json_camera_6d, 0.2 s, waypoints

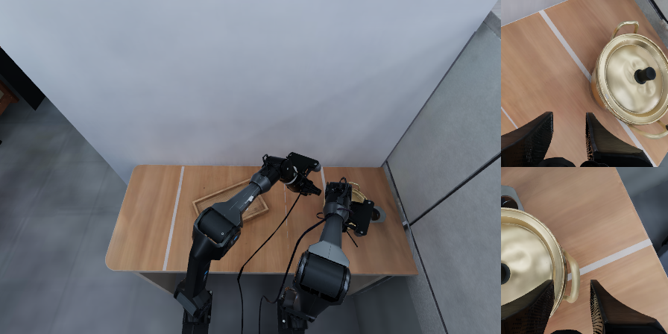R 302 192 868, 31 55 78, -43 81 -40, 34. L 195 79 926, 53 36 77, 71 31 -63, 32. Camera 955, -1 -56 -83
{"right": {"position": [0.302, 0.192, 0.868], "rotation": [0.849, 0.211, -0.484, -0.431, 0.807, -0.405], "gripper": 0.034}, "left": {"position": [0.195, 0.079, 0.926], "rotation": [0.468, -0.879, 0.093, 0.710, 0.311, -0.631], "gripper": 0.032}}

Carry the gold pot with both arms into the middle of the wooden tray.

{"right": {"position": [0.302, 0.194, 0.872], "rotation": [0.847, 0.214, -0.487, -0.435, 0.805, -0.404], "gripper": 0.033}, "left": {"position": [0.195, 0.079, 0.926], "rotation": [0.468, -0.879, 0.094, 0.711, 0.311, -0.631], "gripper": 0.032}}
